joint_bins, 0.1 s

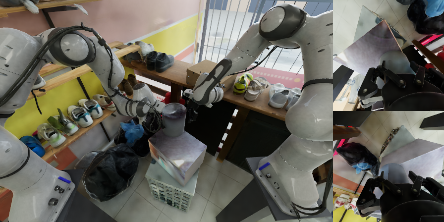R joints -2 49 27 -124 -11 171 -78, 452 -164 -106, -7 30 -95, -97 -23 0, 88. L joints -31 51 -16 -115 -12 180 51, 421 8 -109, 6 -32 -94, 98 19 0, 88. Camera -235 0 624, 73 -3 -69, -6 -100 -2

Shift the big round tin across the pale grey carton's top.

129 128 128 128 128 128 129 254 127 129 129 129 128 127 128 254
